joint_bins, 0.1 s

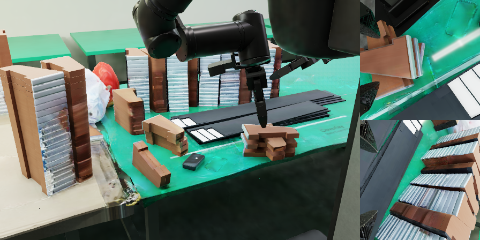R joints 4 -69 38 -119 -55 9 -14, 406 -216 169, 70 39 -60, 49 -87 0, 92. L joints -40 25 -90 -117 147 -58 72, 219 -32 101, -12 -18 -98, 84 -54 -1, 73. Camera -537 591 524, 83 -38 -40, -42 -91 -1

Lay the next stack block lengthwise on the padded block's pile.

128 128 128 128 128 128 128 254 122 134 126 128 128 137 131 200
